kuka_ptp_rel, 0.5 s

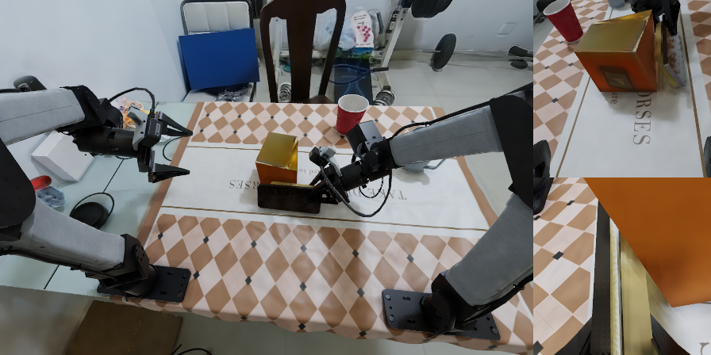R joints 24 103 48 -18 -59 -43, 230 -52 51, -21 85 -49, 91 -1 -42, 26. L joints 20 84 56 -71 65 117, 252 239 170, 24 -88 -42, -96 -14 -26, 97. Camera -79 -3 552, 58 10 -81, 11 -99 -5

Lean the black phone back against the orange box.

R: PTP_REL {A1 -0.09, A2 -0.02, A3 0.12, A4 0.03, A5 -0.18, A6 0.05}
R: GRIP(42.1)
L: GRIP(98.2)
